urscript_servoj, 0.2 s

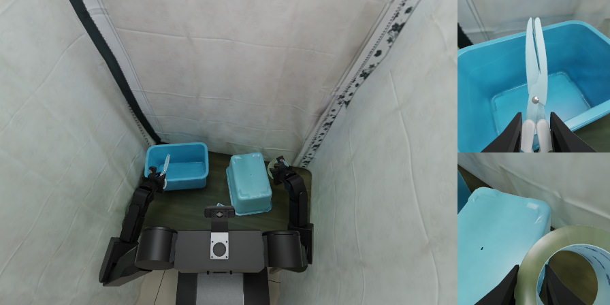R joints -8 23 -10 -114 -42 21 74, 423 -250 259, 70 39 -60, 46 -89 -3, 23. L joints -8 -38 5 121 41 -3 -48, 390 299 251, 84 -26 -48, -30 -95 -1, 25. Camera -131 -21 1348, 51 -1 -86, 0 -100 1
servoj([-0.1362, 0.3993, -0.1743, -1.9889, -0.7375, 0.3637, 1.2917]) # right
rq_move(196) # right
servoj([-0.1359, -0.6570, 0.0944, 2.1039, 0.7153, -0.0486, -0.8385]) # left
rq_move(192) # left

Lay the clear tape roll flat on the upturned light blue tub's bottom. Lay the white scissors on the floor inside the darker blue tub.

servoj([-0.1804, 0.3715, -0.0983, -2.0281, -0.7006, 0.3404, 1.3124]) # right
rq_move(255) # right
servoj([-0.0299, -0.7202, 0.0288, 2.0231, 0.7568, -0.1342, -0.8631]) # left
rq_move(255) # left
